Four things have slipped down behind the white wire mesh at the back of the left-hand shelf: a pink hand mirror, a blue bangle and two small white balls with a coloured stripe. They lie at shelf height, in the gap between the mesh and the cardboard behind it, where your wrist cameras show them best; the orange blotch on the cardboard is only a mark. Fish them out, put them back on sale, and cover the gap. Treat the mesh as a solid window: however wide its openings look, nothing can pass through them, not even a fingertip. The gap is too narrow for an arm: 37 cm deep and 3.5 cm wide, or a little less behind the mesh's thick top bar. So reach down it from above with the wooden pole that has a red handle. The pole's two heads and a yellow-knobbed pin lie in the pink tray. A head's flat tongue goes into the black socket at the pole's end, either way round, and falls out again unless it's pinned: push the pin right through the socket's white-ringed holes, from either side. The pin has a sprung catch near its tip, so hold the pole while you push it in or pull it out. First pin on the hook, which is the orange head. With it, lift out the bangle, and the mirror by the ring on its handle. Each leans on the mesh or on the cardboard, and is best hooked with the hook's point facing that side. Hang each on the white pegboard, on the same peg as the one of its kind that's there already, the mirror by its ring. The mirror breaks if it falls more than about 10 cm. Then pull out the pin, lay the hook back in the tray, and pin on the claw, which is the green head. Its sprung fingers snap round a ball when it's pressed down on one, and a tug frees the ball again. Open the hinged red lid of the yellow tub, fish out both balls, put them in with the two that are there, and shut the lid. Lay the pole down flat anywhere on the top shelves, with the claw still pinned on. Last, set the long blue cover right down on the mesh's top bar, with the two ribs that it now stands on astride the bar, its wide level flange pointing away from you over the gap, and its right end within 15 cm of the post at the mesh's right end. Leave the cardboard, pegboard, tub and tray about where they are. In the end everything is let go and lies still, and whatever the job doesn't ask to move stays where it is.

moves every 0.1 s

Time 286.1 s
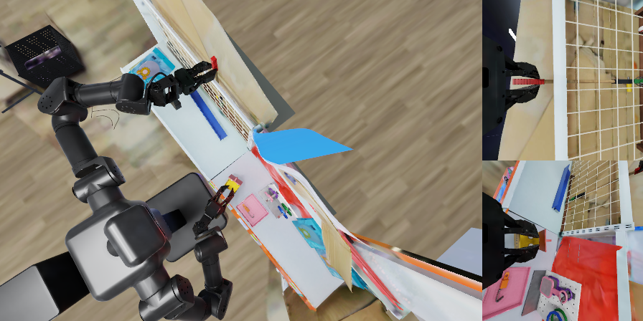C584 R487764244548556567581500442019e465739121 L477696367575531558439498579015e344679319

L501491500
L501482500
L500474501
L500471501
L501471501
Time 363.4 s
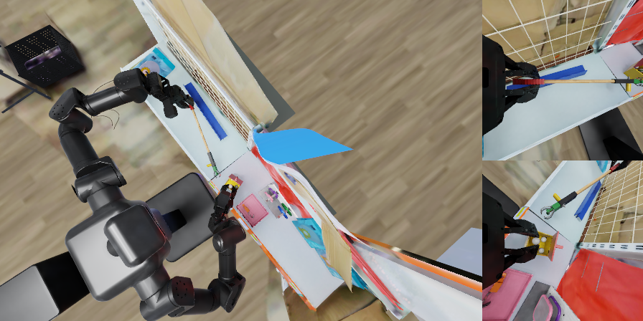C584 R487779246522577560594500466021e477737131 L437760351533594501409532475015e338696314

L490514499496496503490
L490514499496497503490
L490514499496497503490
L490514499496496503490
L492512499496497502490
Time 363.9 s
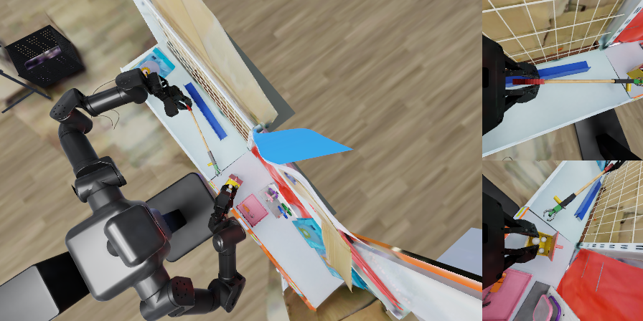C584 R487779246522577560594500466021e477737131 L432766352530595497410527466015e338697313

L491512499496497502490
L491513499496496503490
L490514498496496503490
L490513499496497503490
L490513498496496503490
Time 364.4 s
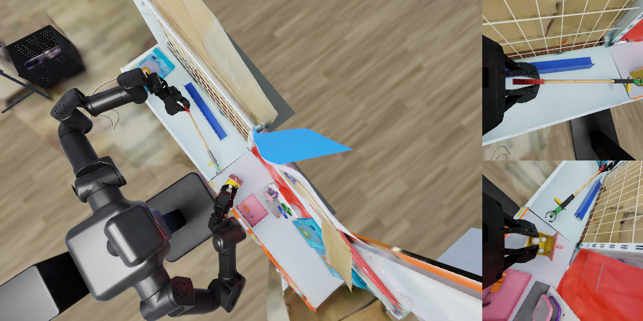C584 R487779246522577560594500466021e477737131 L428771352526596492411521459015e338697313

L491513499496496503490
L493510498497498501490
L493510500497497502490
L492511498496496502490e502493503
L490512499496496503490
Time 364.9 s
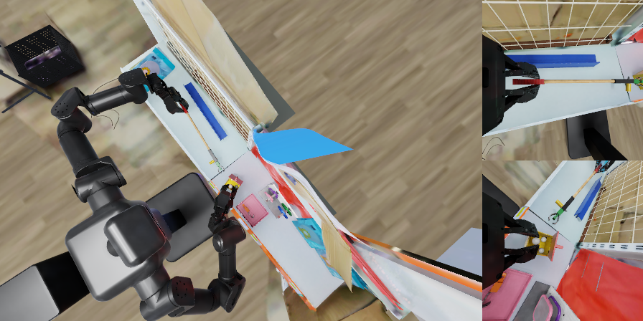C584 R487779246522577560594500466021e477737131 L424777352523596488414514451015e338695314

L489513499496497503490
L489514499496497503490
L490513498496496503490
L494508499498497502490
L495508499498498501490
